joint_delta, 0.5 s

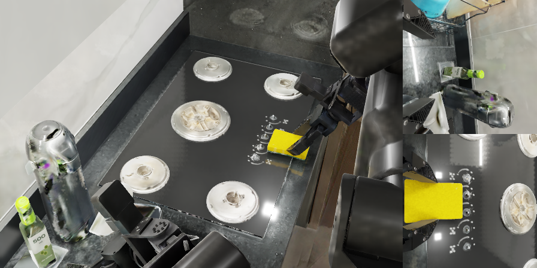R joints 56 -24 -29 -137 -38 51 -1, 203 -392 39, 50 -1 -87, -3 -100 0, 69. L joints -1 20 8 -143 46 81 21, 479 212 238, 80 -16 -58, -19 -98 0, 103. Camera 101 632 1019, 25 -68 -69, -94 -34 0

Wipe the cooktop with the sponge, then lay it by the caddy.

R470511562417494557425489
